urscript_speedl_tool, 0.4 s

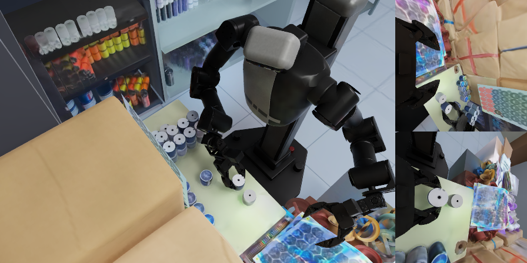R 182 1320 521, 49 77 -42, -65 0 -76, 55. L 389 1156 273, -78 59 -23, -28 1 96, 92. Camera 1380, 0 86 51, 100 0 0

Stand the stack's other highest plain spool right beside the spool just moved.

speedl(in_tool([-0.003, 0.013, 0.059, 0.00, 0.00, 0.00]), a=5) # right
rq_move(134) # right
speedl(in_tool([0.000, 0.000, 0.000, 0.00, 0.00, 0.00]), a=5) # left
rq_move(0) # left
